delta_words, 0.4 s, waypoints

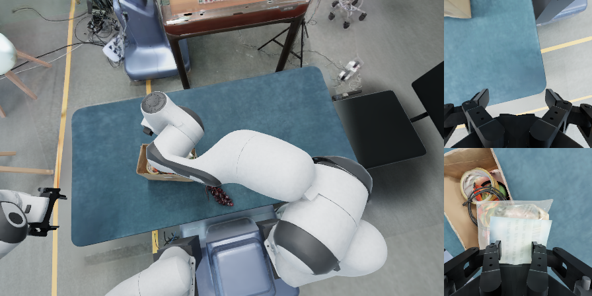R -182 800 277, -1 100 0, 40 0 91, 38. L -554 735 8, 0 100 -4, -3 -4 -100, 85. Camera 1022, 0 95 31, 100 0 0

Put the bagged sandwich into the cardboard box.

R left 82 up 8 near 39 ccw 12 close 38 L right 0 open 1
